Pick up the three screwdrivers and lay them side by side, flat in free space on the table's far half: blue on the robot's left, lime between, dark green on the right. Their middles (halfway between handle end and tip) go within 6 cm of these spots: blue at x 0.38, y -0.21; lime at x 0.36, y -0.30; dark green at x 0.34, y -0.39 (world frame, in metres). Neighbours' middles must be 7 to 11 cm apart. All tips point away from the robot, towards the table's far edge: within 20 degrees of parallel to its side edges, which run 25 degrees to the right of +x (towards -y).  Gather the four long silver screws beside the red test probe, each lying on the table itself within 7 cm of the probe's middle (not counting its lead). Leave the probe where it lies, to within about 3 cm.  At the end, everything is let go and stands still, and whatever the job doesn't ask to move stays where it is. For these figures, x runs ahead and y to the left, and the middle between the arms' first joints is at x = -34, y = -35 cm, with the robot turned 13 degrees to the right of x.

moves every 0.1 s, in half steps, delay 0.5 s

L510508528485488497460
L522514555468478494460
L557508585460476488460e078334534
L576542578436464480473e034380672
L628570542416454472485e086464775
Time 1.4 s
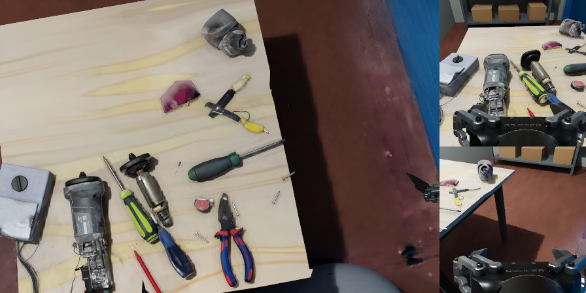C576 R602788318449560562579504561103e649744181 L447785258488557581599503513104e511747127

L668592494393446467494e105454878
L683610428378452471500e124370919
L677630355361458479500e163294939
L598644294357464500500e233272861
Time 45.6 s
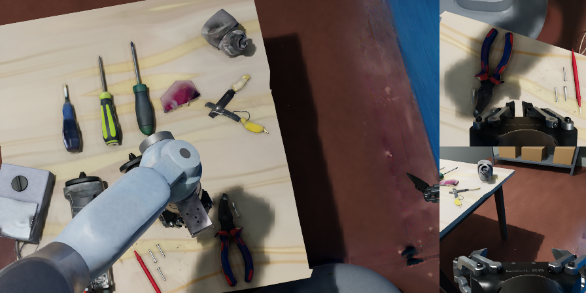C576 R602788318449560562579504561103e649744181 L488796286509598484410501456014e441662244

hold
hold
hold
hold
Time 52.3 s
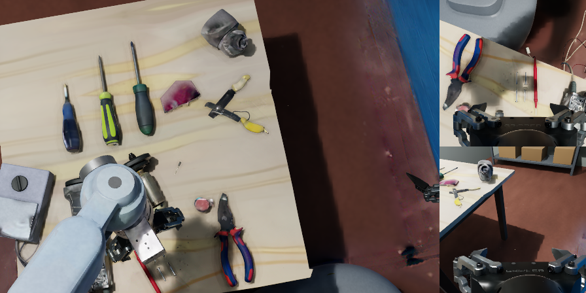C576 R602788318449560562579504561103e649744181 L467785274510598485414501449104e422675210

hold
hold
hold
hold
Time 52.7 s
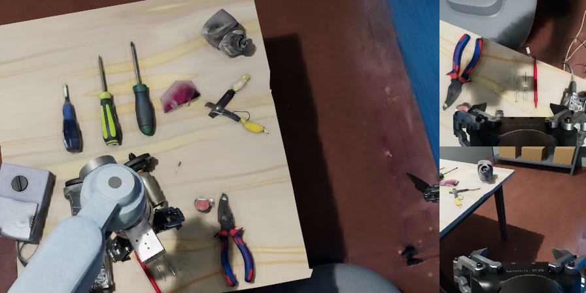C576 R602788318449560562579504561103e649744181 L467785274510598485414501449104e422675210

done
